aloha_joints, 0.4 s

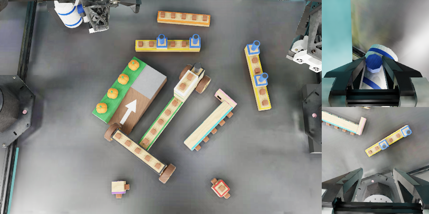R joints -23 -31 23 0 87 1, 87 -248 288, 7 19 -98, 92 -39 -1, 49. L joints 35 26 13 36 78 -2, 301 248 73, 27 60 -76, -85 -21 -47, 24. Camera -167 -22 774, 25 5 -97, 3 -100 -4
[0.612, 0.446, 0.223, 0.622, 1.356, -0.039, 0.39, -0.398, -0.547, 0.396, 0.009, 1.512, 0.013, 0.81]

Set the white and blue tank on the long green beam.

[0.501, 0.186, 0.191, 0.334, 1.455, 0.363, 0.00, -0.398, -0.547, 0.396, 0.009, 1.512, 0.013, 0.81]
